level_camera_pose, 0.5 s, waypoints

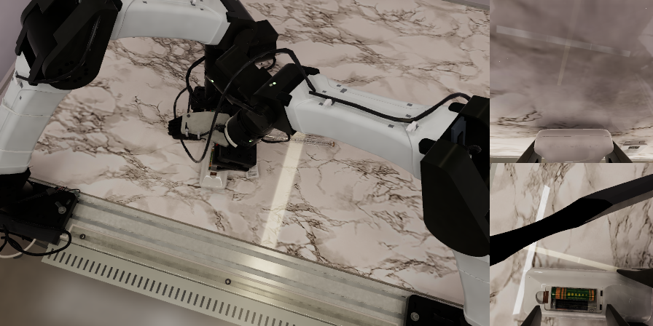R -34 650 299, -45 89 -1, 3 2 100, 54. L -34 686 357, -4 90 -44, 100 1 -6, 51. Camera 701, 2 92 40, 100 -2 0
R492662325455589499503502600054 L492672339496590456600501494051

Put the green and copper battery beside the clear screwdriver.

R491665325455589502509502600055 L492673339496589455600502493030
